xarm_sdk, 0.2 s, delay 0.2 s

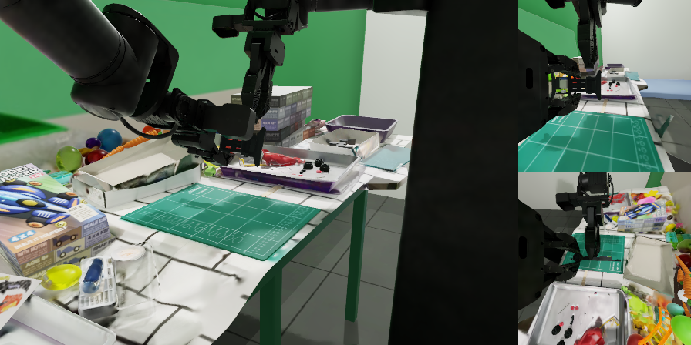R 242 -20 166, -18 38 -91, 39 -82 -42, 23. L 260 17 113, 38 -82 -42, -18 38 -91, 42. Camera -387 486 307, 73 -61 -30, -64 -77 0
right.set_servo_cartesian([242.0, -20.4, 165.6, -155.2, -0.2, 25.7])
right.set_gripper_position(207)
left.set_servo_cartesian([260.4, 17.3, 112.9, -114.9, -0.1, -155.0])
left.set_gripper_position(374)

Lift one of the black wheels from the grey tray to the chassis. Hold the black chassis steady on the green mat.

right.set_servo_cartesian([237.9, -16.0, 164.3, -155.3, -0.3, 25.4])
right.set_gripper_position(0)
left.set_servo_cartesian([260.6, 17.1, 113.0, -114.9, -0.1, -155.0])
left.set_gripper_position(0)
